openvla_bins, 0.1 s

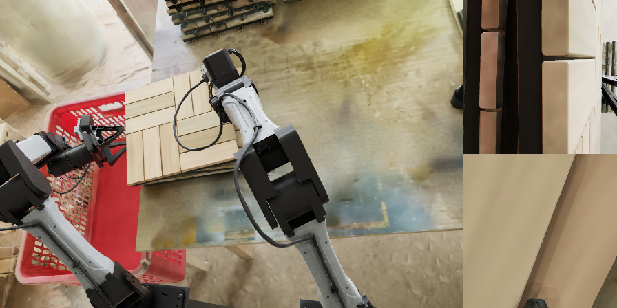R 3 -133 955, -4 -9 100, 82 -57 -2, 0. L -295 -44 1015, 88 -42 24, 3 -46 -89, 75. Camera 857, -26 -41 -88

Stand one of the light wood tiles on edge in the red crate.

126 129 128 127 128 127 0 128 128 128 128 128 128 193
